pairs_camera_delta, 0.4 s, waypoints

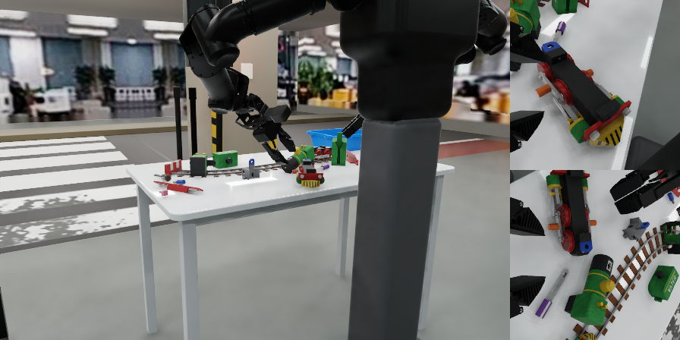R 321 -133 1341, -69 67 30, 19 -23 95, 45. L 116 -48 1281, 59 64 49, -46 77 -45, 52. Camera 344, 0 -97 -23

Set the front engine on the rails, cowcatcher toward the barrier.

R: position x=+0 y=-1 z=+0 rotation rx=+0.0 ry=+0.1 rz=+0.1 grip=+1 | L: position x=+29 y=-22 z=-12 rotation rx=+1.4 ry=+12.2 rz=+23.6 grip=+1
